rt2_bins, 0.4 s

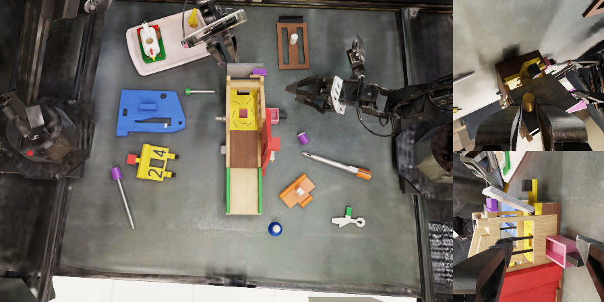R 127 -116 78, 27 87 -42, 4 -45 -89, 62. L 183 38 83, -76 -48 -45, 27 -85 45, 15. Camera -225 26 863, 25 2 -97, 5 -100 0

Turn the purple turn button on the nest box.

0 128 128 128 128 128 128 1 127 128 127 128 128 128 224
